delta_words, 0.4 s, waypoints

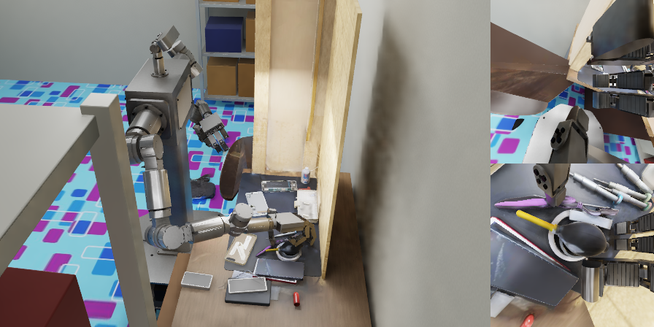R 167 1256 1308, -4 100 -2, -100 -4 6, 104, tips -59 -37 150, -93 -155 147, -69 -175 144, -6 -90 64. L -126 1180 1849, 22 98 -4, 64 -17 -75, 21, tips -57 92 118, -57 116 114, -34 141 123, -11 105 31. Camera 1291, 0 56 83, 100 0 0

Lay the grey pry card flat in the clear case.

R left 5 up 2 near 7 ccw 3 tipleft 3 open 1t500499500i500500500m500500500 L right 0 open 1t500500499i500499499m500499500r500500500
